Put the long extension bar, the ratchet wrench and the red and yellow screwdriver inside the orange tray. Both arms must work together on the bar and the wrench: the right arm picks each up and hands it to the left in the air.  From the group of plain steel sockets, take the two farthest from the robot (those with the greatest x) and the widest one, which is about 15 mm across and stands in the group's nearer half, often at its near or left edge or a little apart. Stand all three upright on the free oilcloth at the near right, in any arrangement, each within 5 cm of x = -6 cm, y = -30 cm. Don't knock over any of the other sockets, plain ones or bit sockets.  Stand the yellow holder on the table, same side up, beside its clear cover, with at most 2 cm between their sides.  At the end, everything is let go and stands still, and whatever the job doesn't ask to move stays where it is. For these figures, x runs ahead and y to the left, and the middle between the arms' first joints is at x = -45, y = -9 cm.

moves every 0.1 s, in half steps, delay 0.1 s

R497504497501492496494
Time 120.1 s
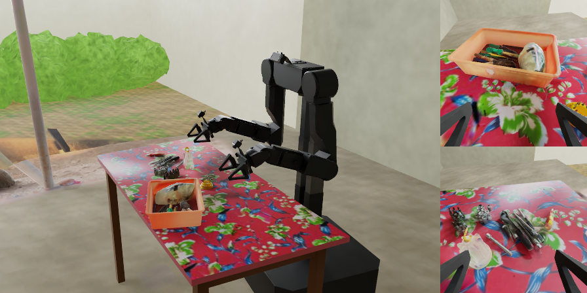C520 R462666742415538465463502593099e565676795 L502667635415539466463502593099e615675667

R493510497505484493494
R481512499510476491485
R477520500511470487489
R472524500514464486480
R470530500514460484487
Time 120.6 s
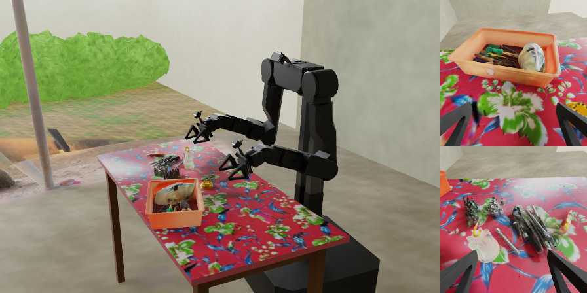C520 R460668738430548447441503581076e554672803 L502667635415539466463502593099e615675667

R468532499515460482479
R469534497515460482487
R470534495515460482478
R468538499516462480487
R470542501515462482480
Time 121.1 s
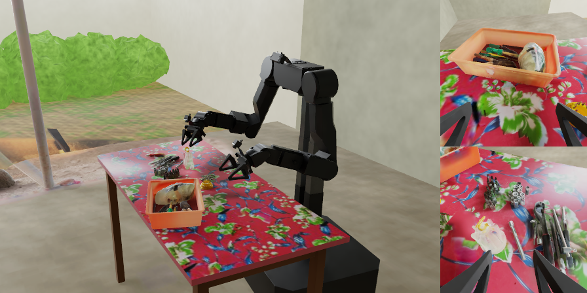C520 R456673734459561432417506555043e535664812 L502667635415539466463502593099e615675667

R470548501515464482489
R474562505513472483486
R479568505510480485493
R489564511507492488500
R493552512503500493500
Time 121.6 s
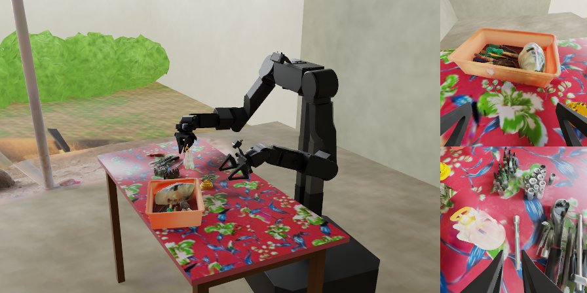C520 R451685731487570430406513530020e518654811 L502667635415539466463502593099e615675667

R497526509
R500514506
R501504503
R501504503
R501504503
R501504503
R501504503
R501504503
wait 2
R501510498
R502520494500498500500
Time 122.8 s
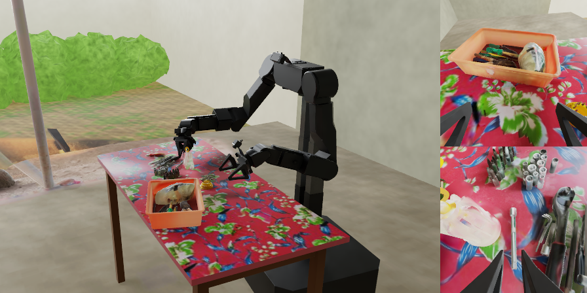C520 R450688732487570430406513531020e517654811 L502667635415539466463502593099e615675667

R502524494
R503524493
R503520491
R505518487
R506510485
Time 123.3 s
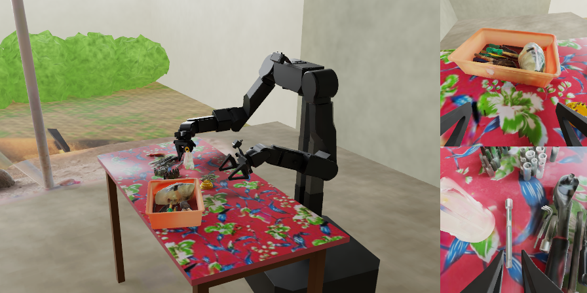C520 R450693734487571431406512531020e517654811 L502667635415539466463502593099e615675667

R506504485
R506500483
R506500483
R506500483
R506500483
R505500487
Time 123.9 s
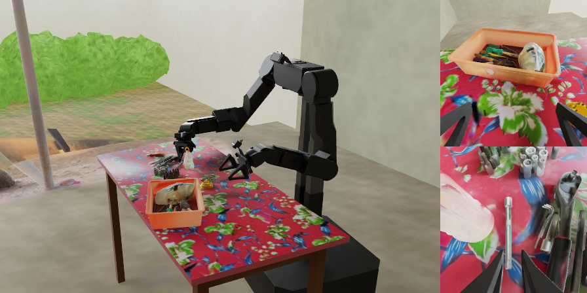C520 R450694733487571431406513531020e517654811 L502667635415539466463502593099e615675667

R503500493
hold
hold
R501500498500500500479 L495496509494508500500
R501500498500500500479 L489492517487514500500
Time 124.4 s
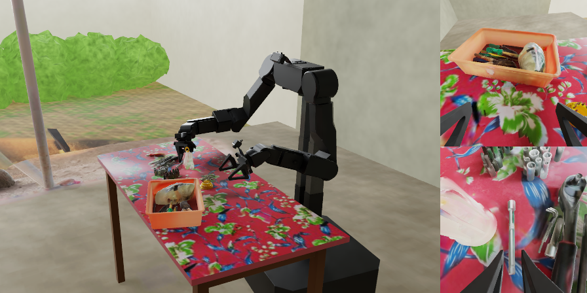C520 R451694732488570430406513530014e517654810 L502667635414539466464502593099e615675666

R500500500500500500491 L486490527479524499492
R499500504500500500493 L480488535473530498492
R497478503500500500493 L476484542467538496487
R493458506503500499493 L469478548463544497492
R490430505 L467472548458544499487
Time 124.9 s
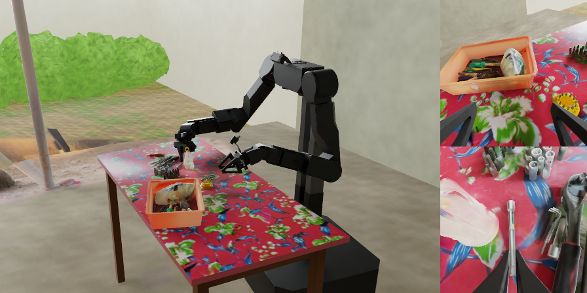C520 R452693732490572431406515530007e517654810 L498664644408535482489522597085e616672656

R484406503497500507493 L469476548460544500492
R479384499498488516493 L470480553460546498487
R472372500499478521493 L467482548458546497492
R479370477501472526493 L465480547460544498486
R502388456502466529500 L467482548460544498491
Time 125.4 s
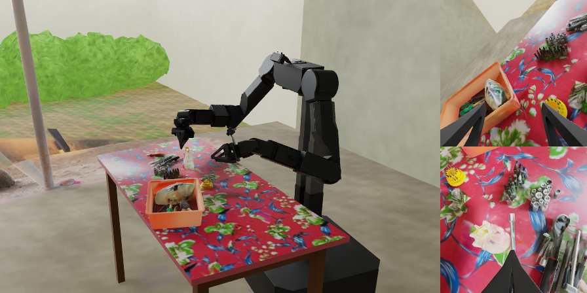C520 R450671728493570429402510519000e511650809 L491658658406533509526553580063e608665638

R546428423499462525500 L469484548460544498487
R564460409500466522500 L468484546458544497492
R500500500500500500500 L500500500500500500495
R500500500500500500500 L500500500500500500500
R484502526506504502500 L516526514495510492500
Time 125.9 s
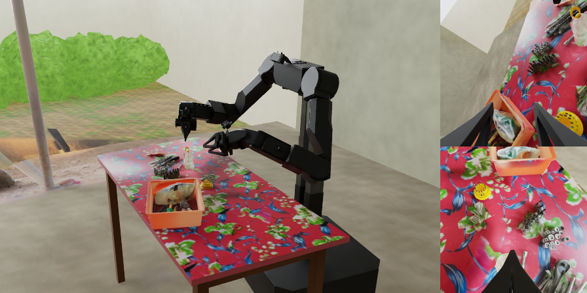C520 R456659715500570428400498498000e504646803 L485654666410536524543569558047e595657626

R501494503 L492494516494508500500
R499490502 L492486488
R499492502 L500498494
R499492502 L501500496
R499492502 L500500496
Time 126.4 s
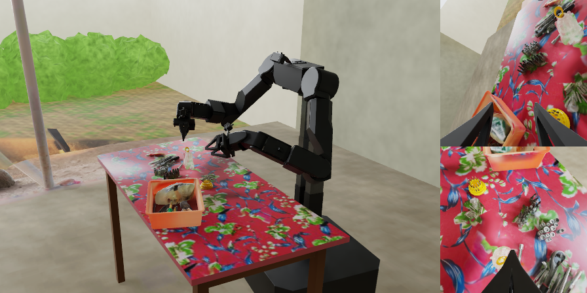C520 R455660717499571429400498500000e504645804 L486655669412539527547569554047e596657626

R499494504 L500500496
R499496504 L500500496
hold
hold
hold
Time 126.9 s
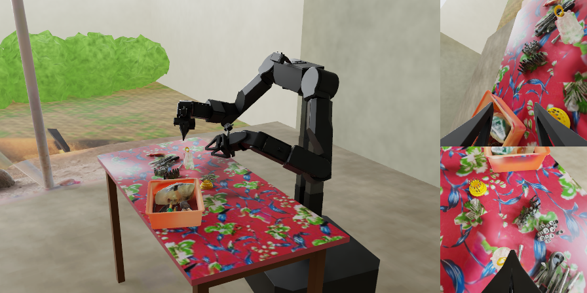C520 R455659716498571429400497499000e504645804 L486655668412539527547569554047e596657626

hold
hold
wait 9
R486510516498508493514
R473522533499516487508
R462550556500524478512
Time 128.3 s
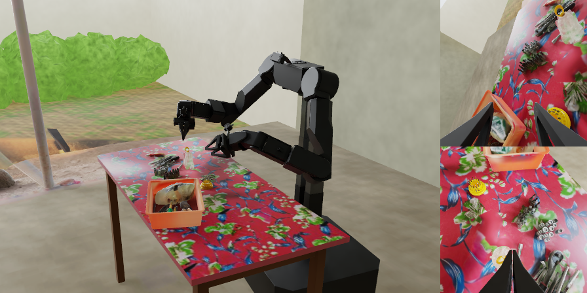C520 R453659718497571429400498502008e505645805 L486655668412539527547569554047e596657626

R454570571500530472505
R474596559503526475508
R495604537503518482505
R519602511500508489500
R529596498498504493500
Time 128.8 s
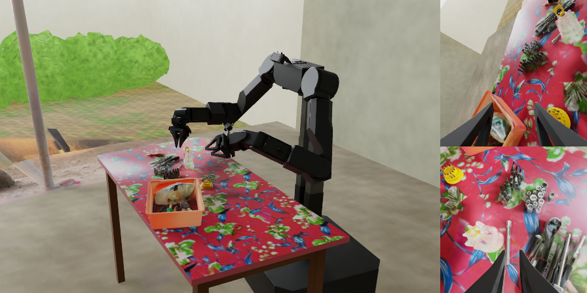C520 R447675729494572430402510519016e508647809 L486655668412539527547569554047e596657626

R531572486496502492500
R527552478496500492500
R515526482e503508491
R509514486e500504494
R508510490
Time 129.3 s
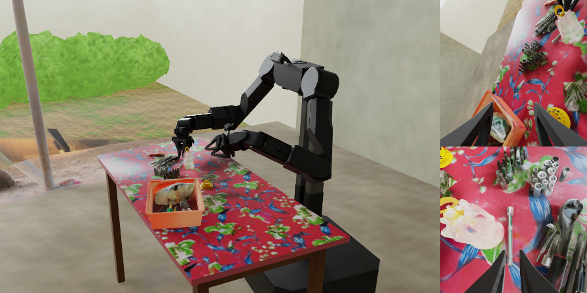C520 R450686730494571430403512520016e512651809 L486655668412539527547569554047e596657626

R508510490
R508510490
R507510492
R507508492
R507506492
R507504492
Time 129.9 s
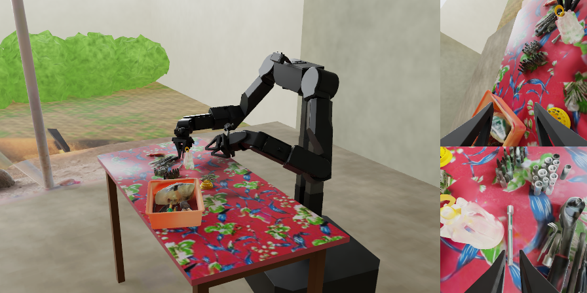C520 R450687730494571430403512521016e512651809 L486655668412539527547569554047e596657626

R507504494
R504502495
hold
hold
hold
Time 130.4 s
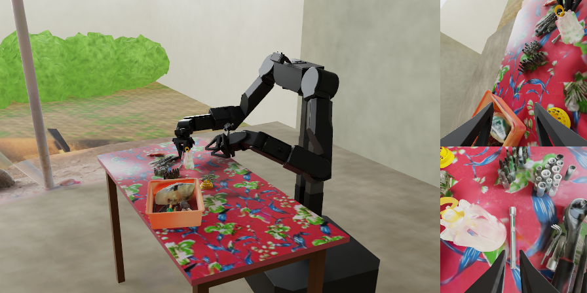C520 R451688729495571430403513520016e513651809 L486655668412539527547569554047e596657626

hold
R501510498
R501520496
R503528497
R504526500
R502522501
R501520503
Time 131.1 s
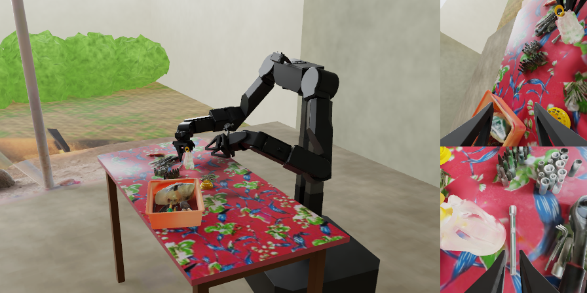C520 R451691728495570429403514520016e513652807 L486655668412539527547569554047e596657626

R499512502
R499506502
hold
hold
hold
hold
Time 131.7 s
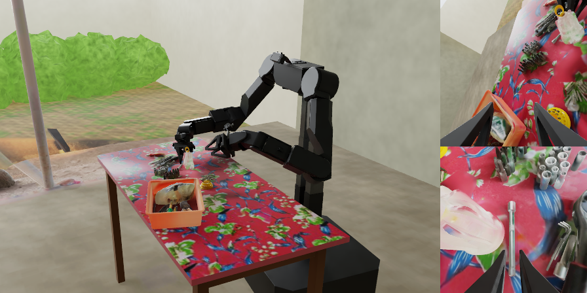C520 R452693728495571429403514521016e513652807 L486655668412539527547569554047e596657626

hold
R500500500500500500483
R500500500500500500483
R500500500500500500493
R500500500500500500493
